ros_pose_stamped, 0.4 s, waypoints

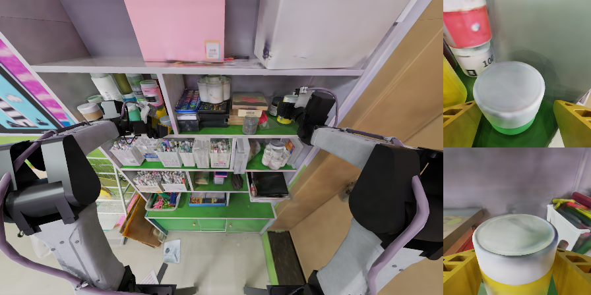R 598 -308 375, 100 -3 -3, -3 -100 -1, 65. L 550 274 288, 66 -69 -30, -72 -70 2, 75. Camera 42 7 610, 74 0 -67, 0 -100 1
right_pose: {position: {x: 0.5978, y: -0.3080, z: 0.3747}, orientation: {x: 0.717, y: -0.014, z: 0.697, w: 0.010}}
right_gripper: {position: 0.0652}
left_pose: {position: {x: 0.5497, y: 0.2742, z: 0.2880}, orientation: {x: 0.746, y: -0.308, z: 0.541, w: 0.238}}
left_gripper: {position: 0.0754}

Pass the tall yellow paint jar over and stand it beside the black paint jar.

right_pose: {position: {x: 0.6218, y: -0.3089, z: 0.3645}, orientation: {x: 0.718, y: -0.015, z: 0.696, w: 0.010}}
right_gripper: {position: 0.0520}
left_pose: {position: {x: 0.5608, y: 0.2713, z: 0.2785}, orientation: {x: 0.759, y: -0.296, z: 0.535, w: 0.225}}
left_gripper: {position: 0.0727}
